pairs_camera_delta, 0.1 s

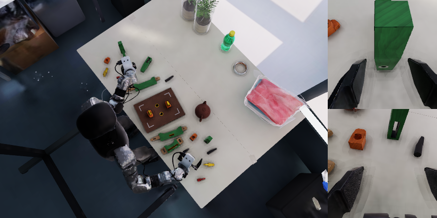R 164 249 1204, 62 -50 60, 76 57 -31, 82. L -215 -267 1333, -25 -58 77, 95 -32 7, 56. Camera 1257, -1 -26 -97

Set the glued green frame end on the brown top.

L: position x=-4 y=-4 z=+10 rotation rx=-0.5 ry=-0.5 rz=-0.4 grip=-1
